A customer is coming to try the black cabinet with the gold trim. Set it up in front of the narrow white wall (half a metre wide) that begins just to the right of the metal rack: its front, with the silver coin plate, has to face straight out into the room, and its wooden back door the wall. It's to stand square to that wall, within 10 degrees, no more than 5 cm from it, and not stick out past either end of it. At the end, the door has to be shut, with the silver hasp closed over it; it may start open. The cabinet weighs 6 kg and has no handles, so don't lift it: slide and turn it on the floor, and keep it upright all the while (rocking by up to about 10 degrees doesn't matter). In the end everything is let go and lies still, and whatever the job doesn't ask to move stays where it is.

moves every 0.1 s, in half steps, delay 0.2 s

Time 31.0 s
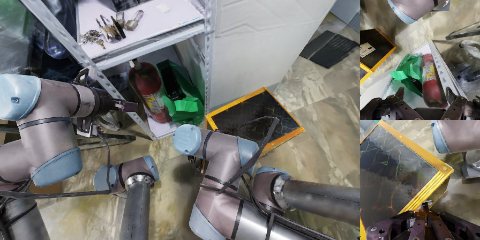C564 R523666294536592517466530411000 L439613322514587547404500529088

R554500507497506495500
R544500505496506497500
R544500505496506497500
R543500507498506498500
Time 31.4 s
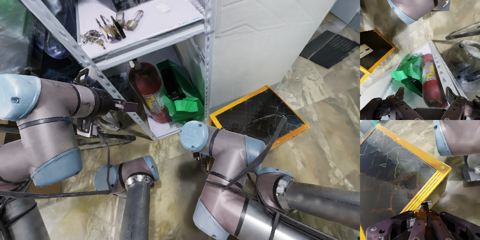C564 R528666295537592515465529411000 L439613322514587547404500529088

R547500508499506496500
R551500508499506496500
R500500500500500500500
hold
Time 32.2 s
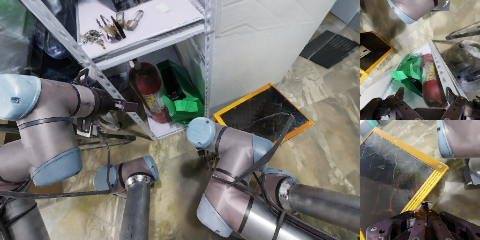C564 R532666295538591514464529411000 L439613322514587547404500529088

R494500499
R496500499
hold
hold
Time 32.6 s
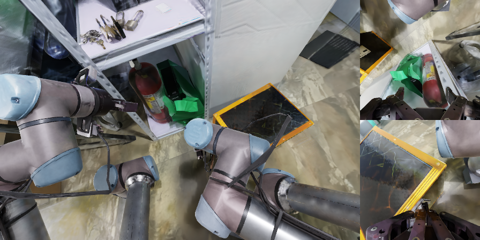C564 R531666295538591514464529411000 L439613322514587547404500529088

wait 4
R504500501
R508500499
R510500500
R512500500
R514500500
R516500503
R516500503500502498500
R516502503
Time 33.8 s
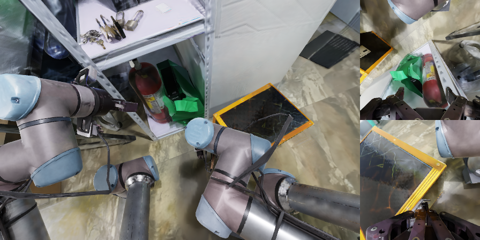C564 R531665295538592514463528411000 L439613322514587547404500529088

R516502503
R516502503
R516502503498502498500
R518502503
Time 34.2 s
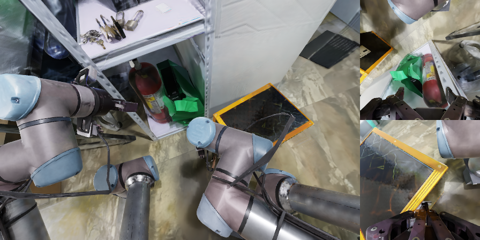C564 R533665295538591514463529412000 L439613322514587547404500529088

R522502504
R526500504
R530500505499502496500
R536500506
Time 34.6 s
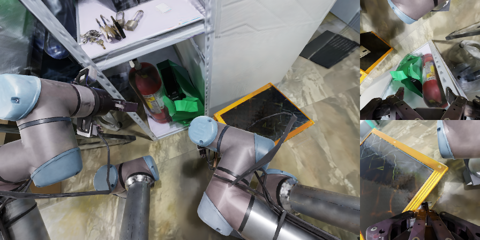C564 R534665295538591513462528412000 L439613322514587547404500529088

R543502507499504496500
R549502510499506496500
R551502510499506496500
R553502511499506494500
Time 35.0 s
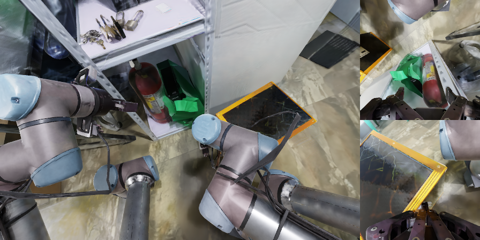C564 R537665296539591512462528412000 L439613322514587547404500529088

R555502511499506494500
R555500511499506494500
R547500510499504496500
R547500512499504496500
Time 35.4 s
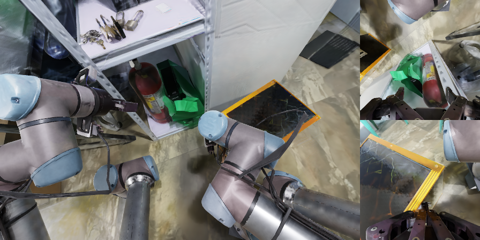C564 R543665297541591510460528413000 L439613322514587547404500529088

R547502512499504496500
R551502512499504496500
R552502515499506494500
R500500500500500500500
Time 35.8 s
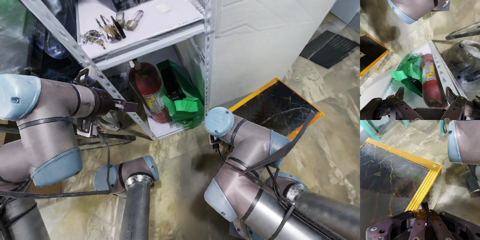C564 R548665299542590509458528414000 L439613322514587547404500529088

R500500500
R483500495
R483500495
R487500496
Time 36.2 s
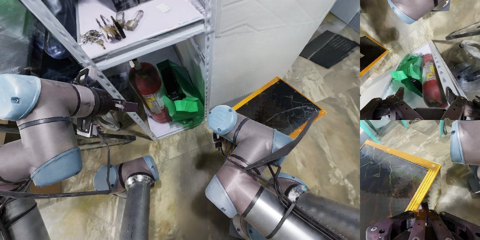C564 R550665299543590508458528414000 L439613322514587547404500529088

R492500497
hold
hold
hold
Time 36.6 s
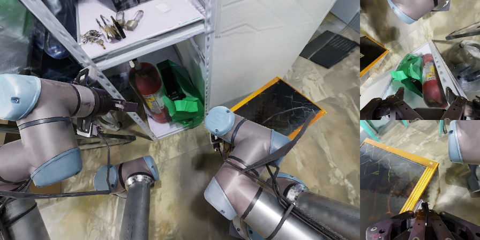C564 R548665299542590509458528414000 L439613322514587547404500529088

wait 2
R506500501
R508502501500500498500
R510502502
R512502502
R512502502
R512502502
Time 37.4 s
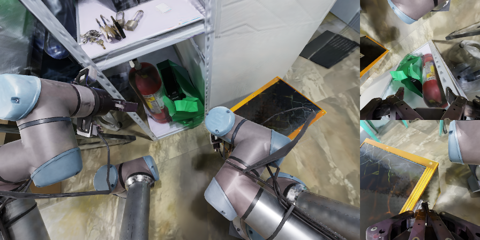C564 R548665299542590509458528414000 L439613322514587547404500529088

R512502502498502498500
R512502502
R513502504
R513500504
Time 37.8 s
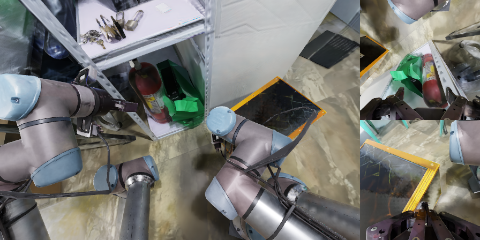C564 R550665299543590509458528414000 L439613322514587547404500529088

R513500504
R513500506
R519500507500502498500
R521500507
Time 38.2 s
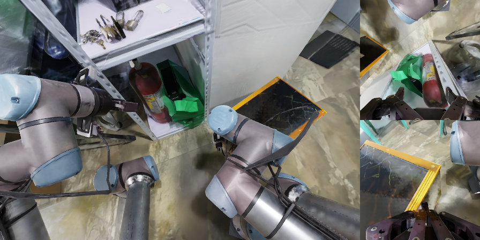C564 R551666299543590508458528414000 L439613322514587547404500529088

R527500508501504496500
R533500511
R539500512499504494500
R544500515499504494500
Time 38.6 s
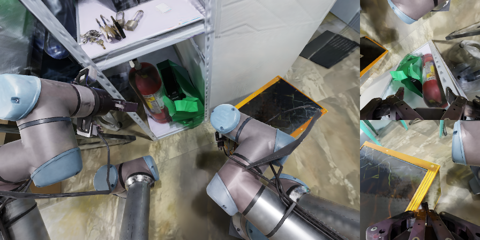C564 R553666300544590507457528414000 L439613322514587547404500529088

R548500516499506494500
R550500516499506494500
R550500518501506496500
R540500515
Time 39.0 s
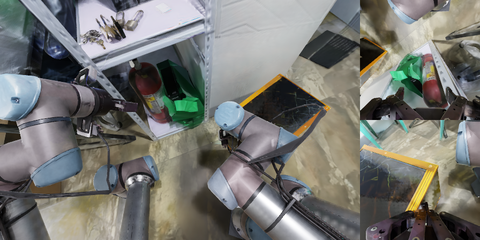C564 R558666301545589506456528415000 L439613322514587547404500529088

R540500515501504496500
R540500515
R544500515499504494500
R546500518499504494500
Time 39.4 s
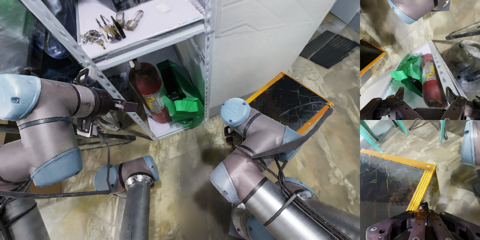C564 R563666302547588505454529416000 L439613322514587547404500529088

R548500518499506494500
R538498516501504496500
R540498517501504496500
R540498517501504496500
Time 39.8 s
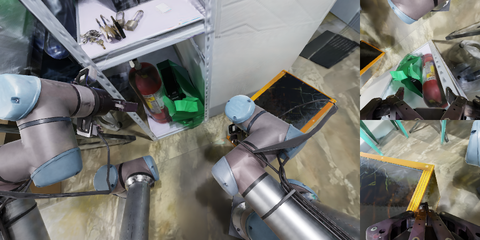C564 R568666304548587503453529417000 L439613322514587547404500529088

R544498517501504494500
R547498520501504494500
R547498520501506494500
R538498516501504496500
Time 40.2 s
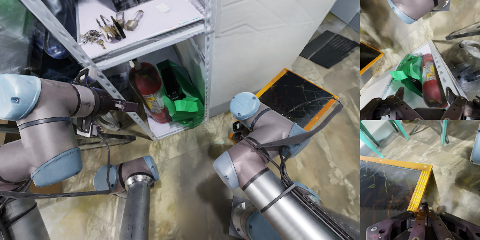C564 R572666306550587503452530417000 L439613322514587547404500529088

R540498517501504496500
R540500517501504496500
R543500519501504494500
R545498520501504494500
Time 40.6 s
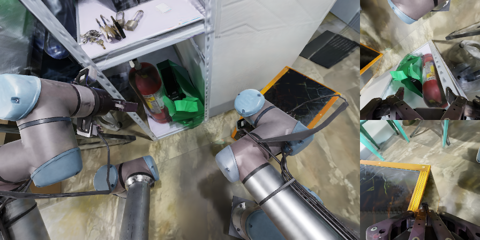C564 R577666307551586502451531418000 L439613322514587547404500529088

R547498522501504494500
R500500500500500500500
R500500500
R483500493
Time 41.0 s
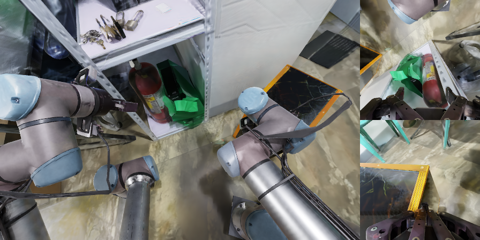C564 R581666309552585501450531419000 L439613322514587547404500529088

R483500493
R487500494
R493502495
R496502497
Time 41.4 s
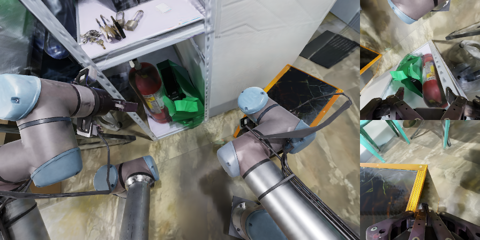C564 R580665309552585501451531419000 L439613322514587547404500529088

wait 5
R502500502
R503500505
R505500505
R507500505
R509498506
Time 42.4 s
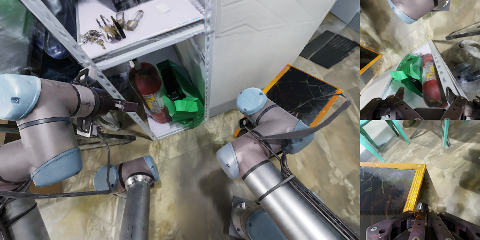C564 R579666308552585501451531419000 L439613322514587547404500529088

R511498508
R511498508
R511498508502500498500
R511498506
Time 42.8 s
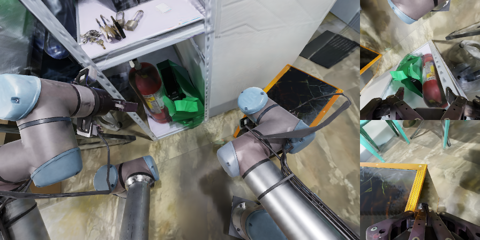C564 R580666308552585501451531419000 L439613322514587547404500529088

R511498506
R513498506
R515498507500502498500
R519498509
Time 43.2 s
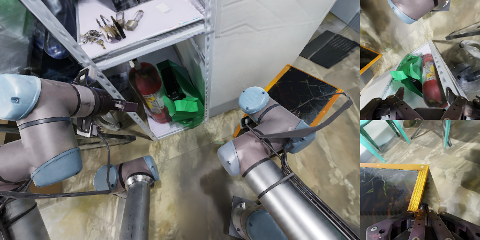C564 R581666309552585501451532419000 L439613322514587547404500529088

R523498510501502496500
R520496511
R518496513
R514496512
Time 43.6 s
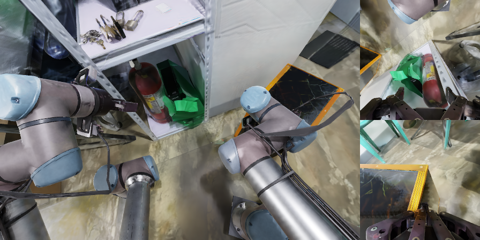C564 R583666310553585501450532419000 L439613322514587547404500529088

R511496510
R502488502
R491482494
R484476487
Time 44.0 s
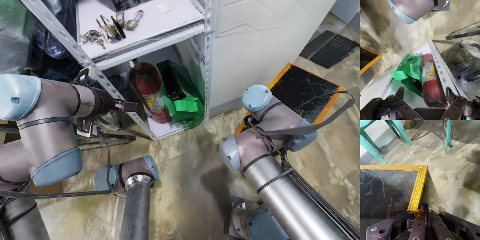C564 R585666310554584500450532419000 L439613322514587547404500529088

R479474482
R480468485
R486462488
R489456492
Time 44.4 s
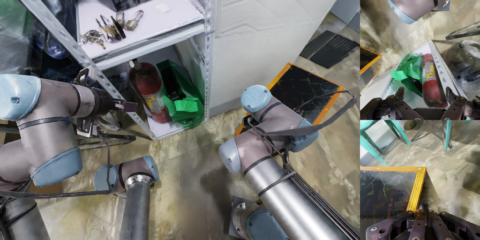C564 R583664309554584501450532419000 L439613322514587547404500529088

R493452495
R494448497
R494448497
R496456497
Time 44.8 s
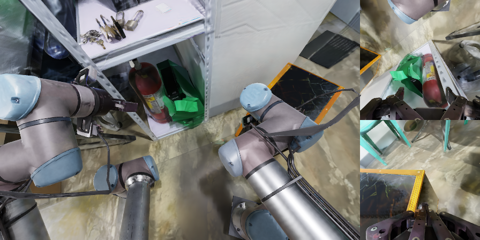C564 R582659308554584501450532419000 L439613322514587547404500529088

R496468499
R498480500
R498488500
R498492500
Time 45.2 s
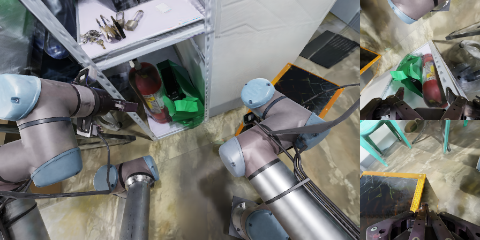C564 R581654307554584501450532419000 L439613322514587547404500529088

R500494502
R500496502
hold
hold
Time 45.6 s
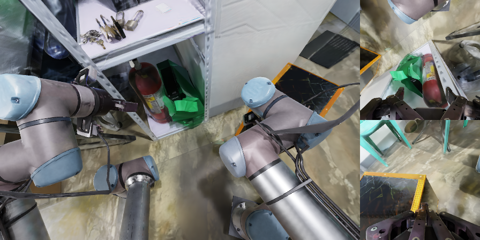C564 R581653307554584501450533419000 L439613322514587547404500529088

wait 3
R491498519506508503500
R466490570517526507500
R435486641534550516500
R407488714549574522500
R419492689542564519500
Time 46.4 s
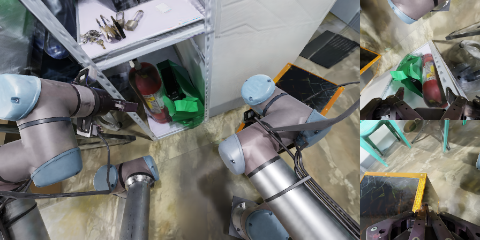C564 R580652310553585501447534422000 L439613322514587547404500529088

R413506721547572524500
R421520722545572523500
R433524698539564521500
R452522646528546515500
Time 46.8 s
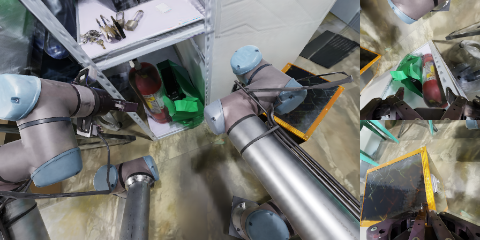C564 R570651334546589504425541447000 L439613322514587547404500529088

R471516593517530509500
R484510548509516506500
R492506523504508503500
R496504510
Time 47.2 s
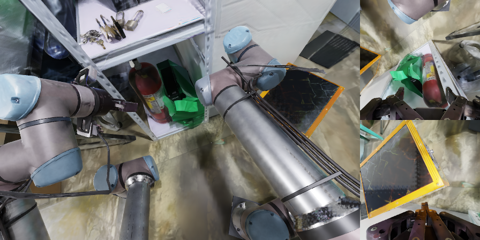C564 R563653353541591506414541470000 L439613322514587547404500529088

R497502504
R500502502
hold
hold
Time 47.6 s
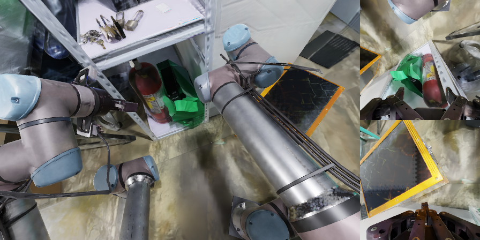C564 R563654356540591506413540473000 L439613322514587547404500529088

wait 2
R501512496
R503524494
R503536492
R506542491
R506546491
R508546489
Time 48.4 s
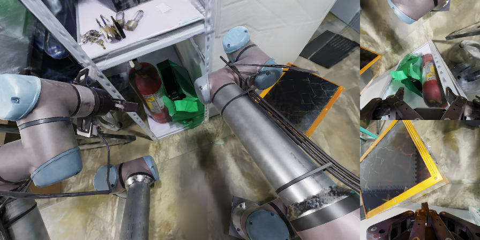C564 R563656355540591506413540473000 L439613322514587547404500529088

R512546488
R512544486
R517536484
R517530483
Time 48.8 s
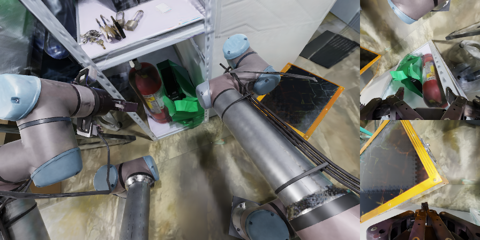C564 R564661354540591506412540473000 L439613322514587547404500529088

R517520483
R515510484
R512504488
R512502490
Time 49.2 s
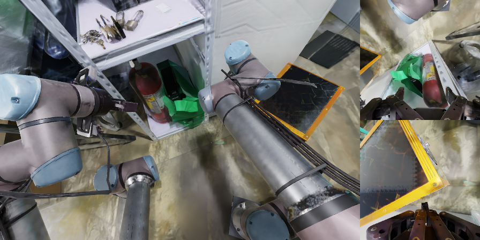C564 R565665352540591506413540473000 L439613322514587547404500529088

R510500489
R510500489
R508500489498500500500
R506500489
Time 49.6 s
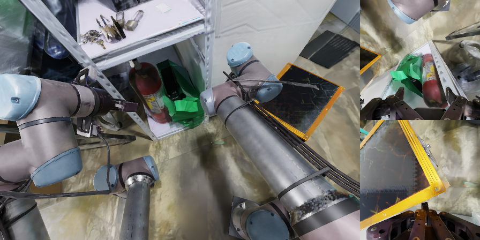C564 R567666351540591506412540473000 L439613322514587547404500529088

R504498488496500499500
R504500487
R503500484494502499500
R503498484494502499500
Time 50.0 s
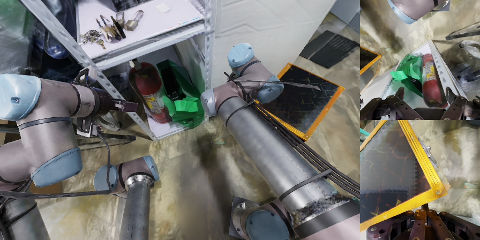C564 R567666350540591505413540473000 L439613322514587547404500529088

R505498481492504499500
R505498479492504499500
R506498473490504498500
R509500467488504498500
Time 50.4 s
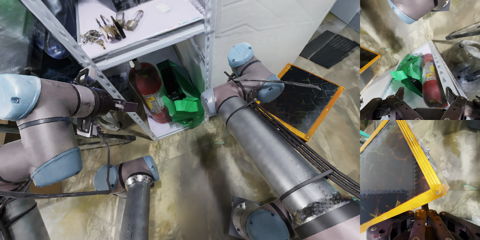C564 R567666348540591503412540472000 L439613322514587547404500529088

R510500461488506500500
R513498456486506500500
R514498452486506500500
R516498450486506500500
